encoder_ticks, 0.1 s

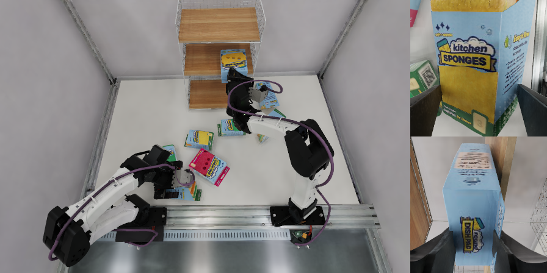R joints 36 107 71 36 48 88, 498 -73 276, 98 -22 -2, -3 -2 -100, 37. L joints -35 51 31 -52 20 58, 116 184 66, 4 -45 -89, -99 8 -8, 85. Camera -158 15 939, 49 3 -87, 0 -100 -4
2452,3263,2850,2455,2596,3046,37,1650,2629,2402,1459,2279,2705,85

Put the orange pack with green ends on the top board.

2442,3270,2848,2472,2579,3046,0,1650,2653,2369,1470,2283,2703,86
